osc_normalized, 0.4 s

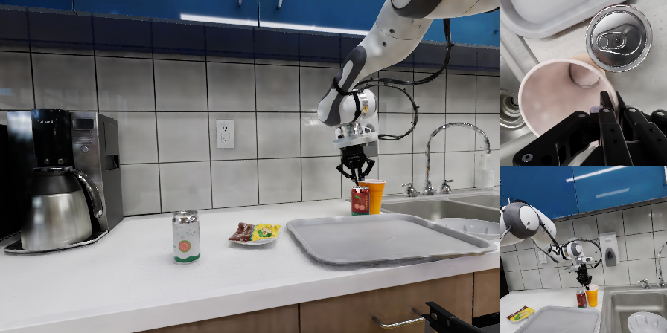R 688 -141 103, -9 -15 -98, 50 85 -18, 8. Camera -71 427 234, 97 -22 -6, -22 -97 -3

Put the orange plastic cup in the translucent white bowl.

[0.000, -0.009, 0.015, 0.000, 0.000, 0.000, 1.00]
